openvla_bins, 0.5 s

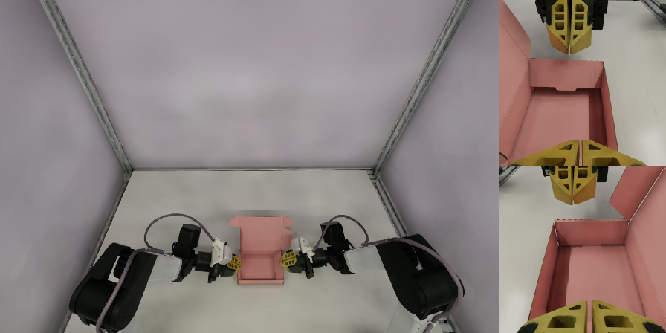R 108 310 810, -96 21 20, 0 -70 71, 0. L -34 314 791, 95 21 22, 1 70 -72, 0. Camera 861, 1 -70 -71

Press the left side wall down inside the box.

128 131 131 128 128 128 0 128 128 128 128 128 128 0
